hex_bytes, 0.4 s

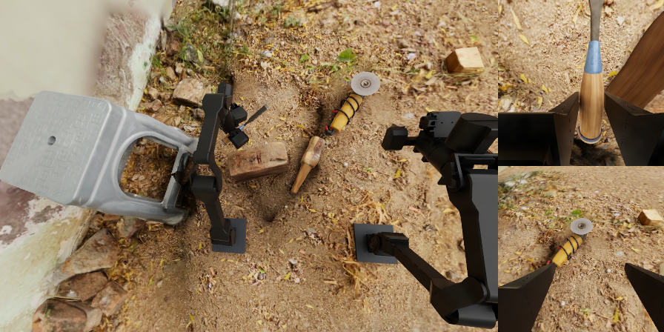R 384 580 241, 5 63 78, 100 -2 -5, 86. L -183 758 328, -2 100 0, 62 1 -79, 25. Camera 909, -14 96 24, 99 15 0

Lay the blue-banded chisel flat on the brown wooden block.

80080080080080080000A6FFA415A99539459F3FFF
